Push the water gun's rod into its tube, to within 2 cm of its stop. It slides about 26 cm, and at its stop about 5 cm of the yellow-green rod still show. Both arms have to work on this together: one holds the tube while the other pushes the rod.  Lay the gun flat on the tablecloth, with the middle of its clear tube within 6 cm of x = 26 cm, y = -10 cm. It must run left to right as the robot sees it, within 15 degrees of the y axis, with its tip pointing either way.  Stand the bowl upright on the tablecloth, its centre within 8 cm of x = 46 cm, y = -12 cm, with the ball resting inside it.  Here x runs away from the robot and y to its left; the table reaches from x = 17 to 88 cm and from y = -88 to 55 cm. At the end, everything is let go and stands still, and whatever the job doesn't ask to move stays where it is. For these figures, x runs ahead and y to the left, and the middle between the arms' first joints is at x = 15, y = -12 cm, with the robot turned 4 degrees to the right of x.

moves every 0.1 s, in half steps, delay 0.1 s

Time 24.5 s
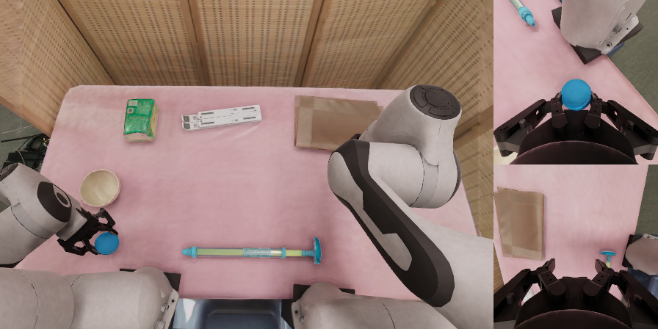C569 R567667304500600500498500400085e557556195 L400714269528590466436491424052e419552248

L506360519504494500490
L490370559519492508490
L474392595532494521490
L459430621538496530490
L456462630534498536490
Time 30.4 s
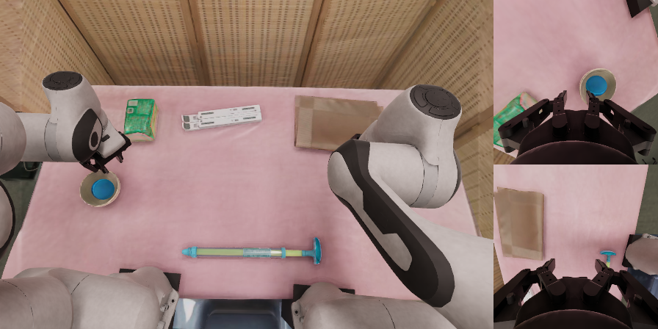C569 R567667304500600500498500400085e557556195 L402696324488598484438481424042e426552253

L489496495
L496496498
hold
hold
hold
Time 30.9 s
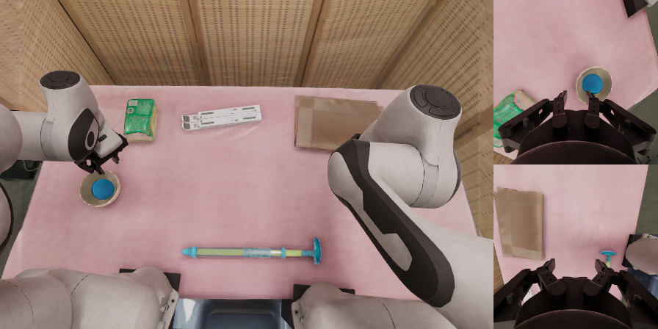C569 R567667304500600500498500400085e557556195 L400696323487598483439479423042e426552253

hold
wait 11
L500526496502500500484
L497552492502500500484
L495566490502500500486
L493578489
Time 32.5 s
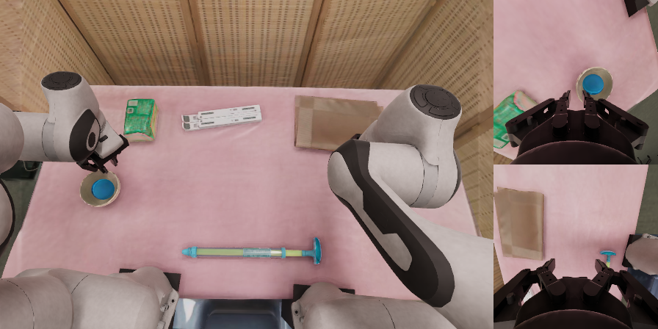C569 R567667304500600500498500400085e557556195 L401698323487598484438479424026e426552255

L491578487
L489574489
L489554493
L491538495
L492522499502498498492
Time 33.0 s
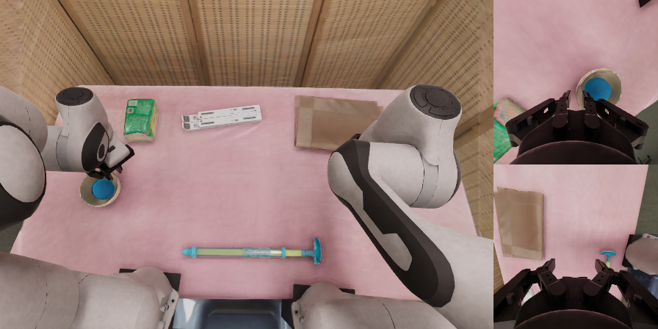C569 R567667304500600500498500400085e557556195 L400708321486597483439478424026e428555264

L494514503504498498492
L494510503504498498489
L494510503
L494510501502498498482
L494510499502500498486
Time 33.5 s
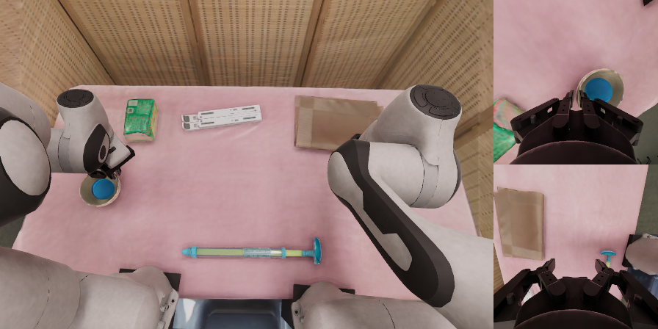C569 R567667304500600500498500400085e557556195 L400709321487598484440479423013e428555265

L496508496500502498487
L496506496500502498493
L498486496500502500493
L498464496500502500493
L498446496
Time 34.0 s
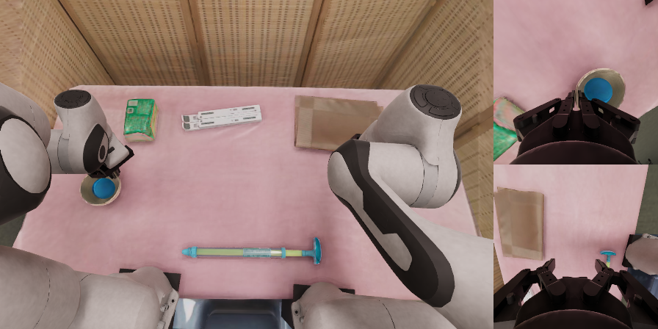C569 R567667304500600500498500400085e557556195 L399709322487598484440480423008e428555264

L498426496
L498430496
L500442498
L500458496
L499472492
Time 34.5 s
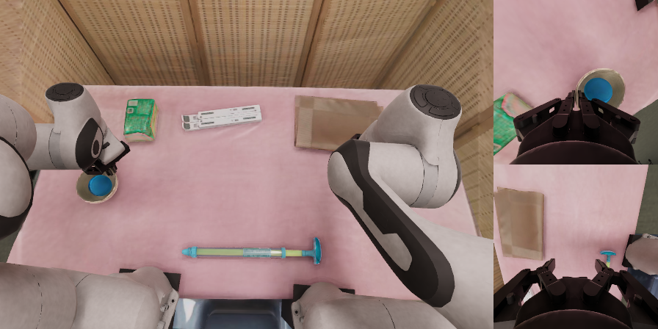C569 R567667304500600500498500400085e557556195 L399702323489598485440481422008e427553259

L499478488
L499480488
L499480492
L502484496
L504488498
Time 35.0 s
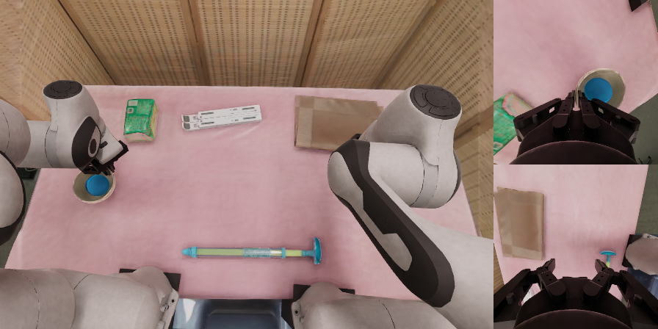C569 R567667304500600500498500400085e557556195 L398700322487598484439479424008e426553256

L506496495
L506502495
L504506498
L502506500
L500504504
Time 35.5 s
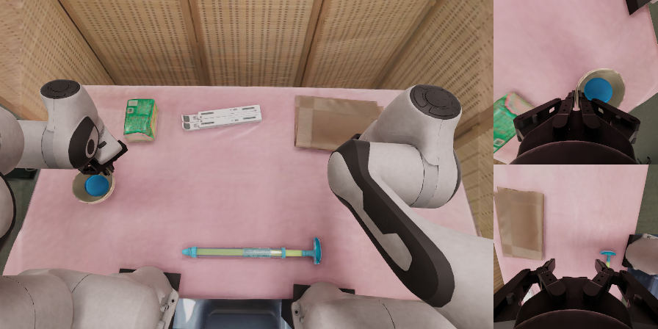C569 R567667304500600500498500400085e557556195 L399699321488598484439480423008e426552254

L500504504
L498504504
L498504504
L498504504
L498504504
L498504504
L498504504
L498504504
L498504502
L498504502
L498504502
L498504500
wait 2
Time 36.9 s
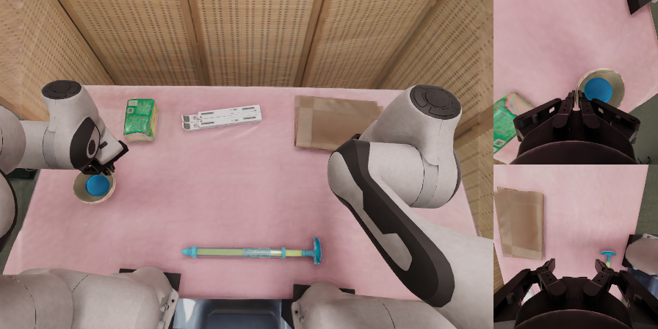C569 R567667304500600500498500400085e557556195 L399700321487598484439480423008e426552254

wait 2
L498498504
L498498504
L532496502
L564496499
L614496495
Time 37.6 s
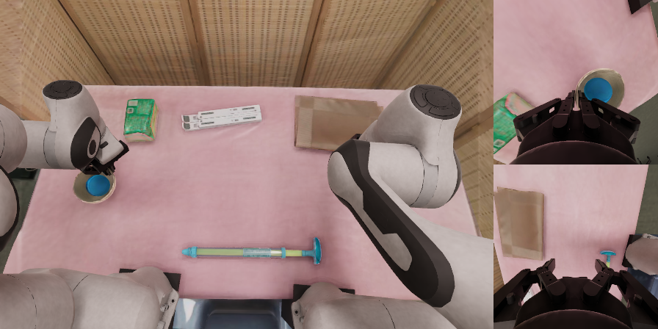C569 R567667304500600500498500400085e557556195 L401700322487598484440480423008e427552255

L654496491
L679494482
L686490475
L684484472
L676482471
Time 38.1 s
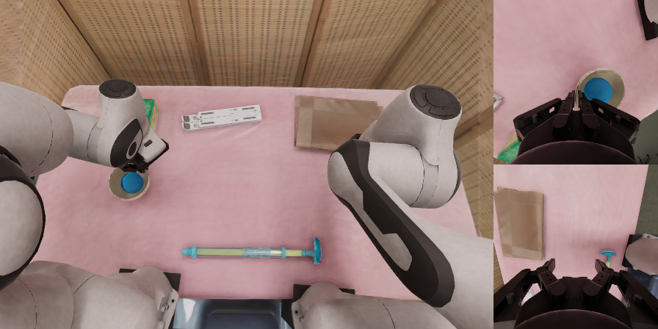C569 R567667304500600500498500400085e557556195 L431701323485598485439479424008e433552256

L672480471
L668478475
L667476482
L667478486
L668484488
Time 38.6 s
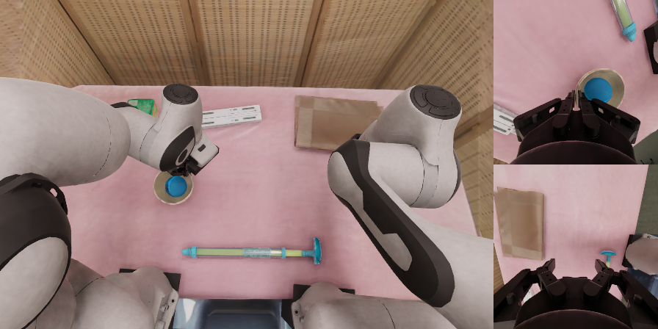C569 R567667304500600500498500400085e557556195 L464699320487598486439481423008e441553255

L668492490
L666498492494498501493
L664502494492498501493
L636514497492498501493
L608524498492498501493
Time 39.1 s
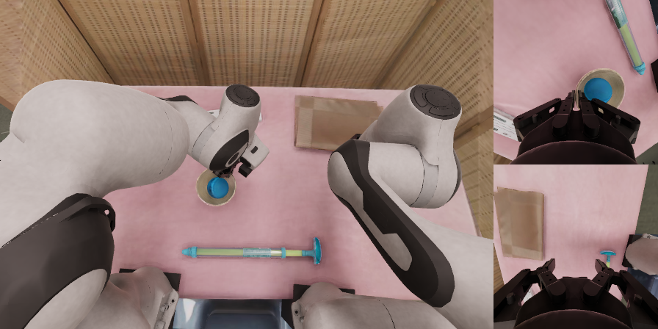C569 R567667304500600500498500400085e557556195 L495698318487598487438482423008e450555259

L563540501494498501493
L528552501494498501493
L508546501494498501493
L502538502
L502526502
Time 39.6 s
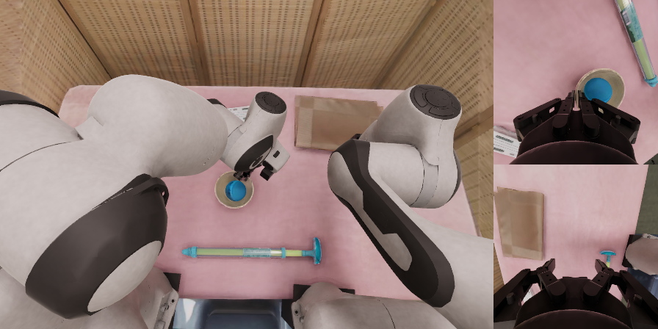C569 R567667304500600500498500400085e557556195 L502707317485598484438479424008e458560265

L504518504
L504508504
L504504504
L504506504500496496519
L504506504500496496519
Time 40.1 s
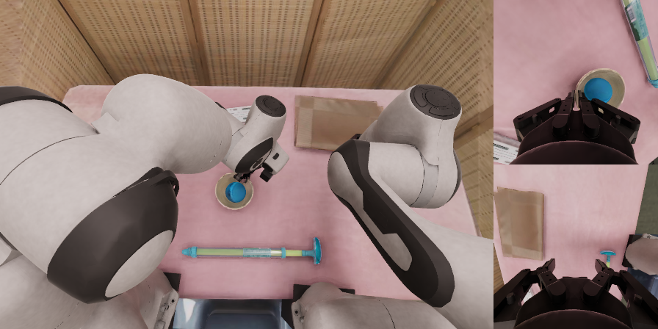C569 R567667304500600500498500400085e557556195 L502709317485598484438479424008e459561267

L504506504500496496519
L502504502498498496507
L505476506
L507446511
L509404511500502498510
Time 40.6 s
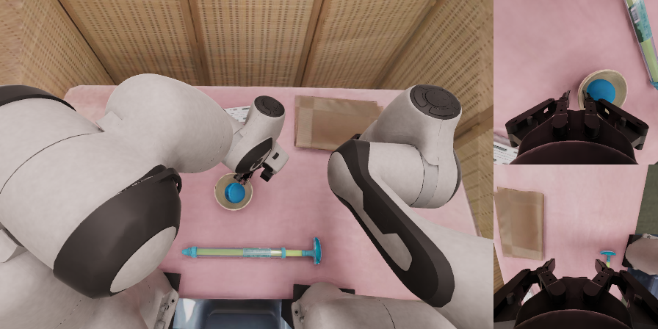C569 R567667304500600500498500400085e557556195 L503709319487598484440480423027e458561266

L507366507498502498510
L499338494498502498540
L488326483498502498532
L481346474500504498540
L479370470500504498534
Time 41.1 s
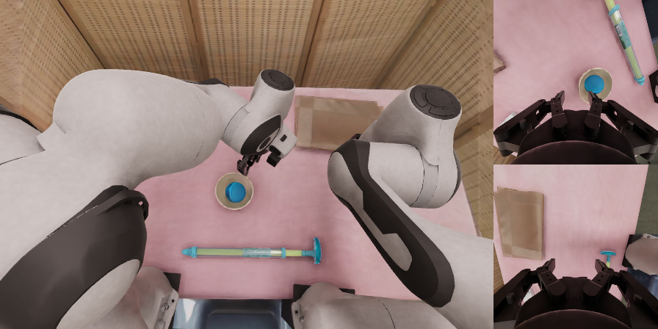C569 R567667304500600500498500400085e557556195 L505687321487598484441480422064e452556259

L479416472498504500521
L481454474498504500508
L481482476
L483492478
L483494478
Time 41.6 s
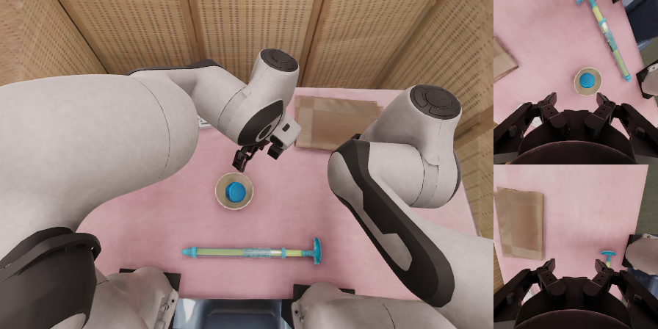C569 R567667304500600500498500400085e557556195 L505678320488598485440481422085e447553252

L484492480
L484490484
L487488487
L491488493
L495490494
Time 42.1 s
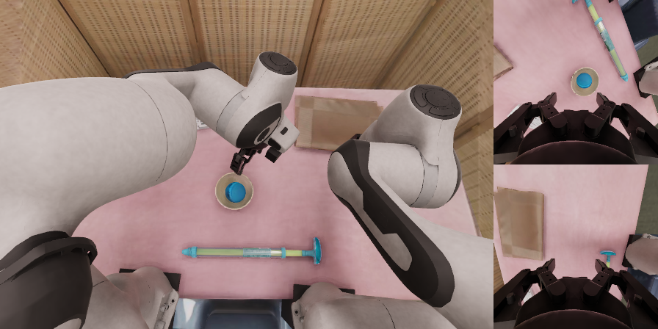C569 R567667304500600500498500400085e557556195 L503678318487598484439479423085e446552251

L498494498
hold
hold
L502506502
L502504502
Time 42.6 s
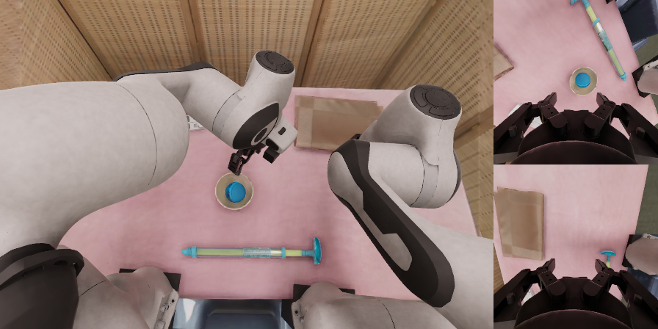C569 R567667304500600500498500400085e557556195 L502676317487598484439480423085e445552250

L502504502
L504504504
L504504504
L504504504
L504504504
L502504504
L502504504
L502504504
L502504504
L504502504
L504500504
L505500506
L505498506
L504498504
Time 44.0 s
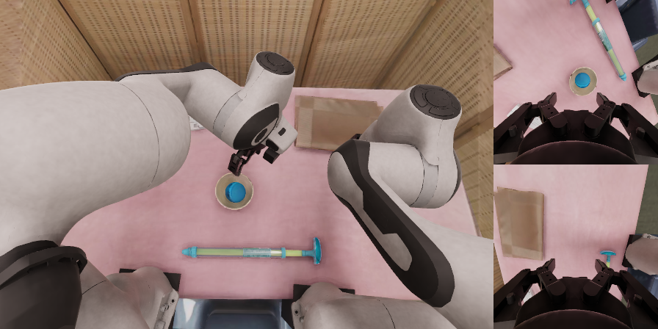C569 R567667304500600500498500400085e557556195 L503677318487598484439479423085e445552250

hold
hold
hold
hold
hold
